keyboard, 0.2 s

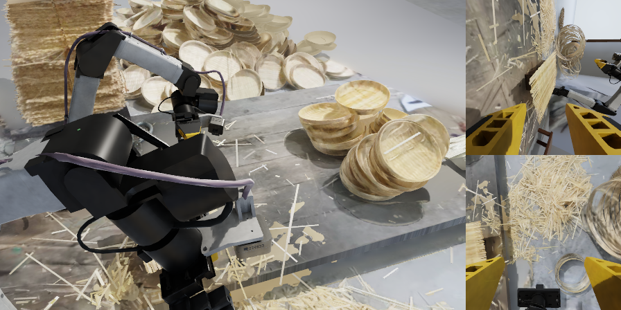R -20 435 340, 45 88 13, 23 3 -97, 94. L -103 597 888, 24 37 -90, 10 -93 -36, 47. Camera 738, 0 57 82, 100 0 0

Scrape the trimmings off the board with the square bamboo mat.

L> a2 f24 s18 k4 e2 l1 x1
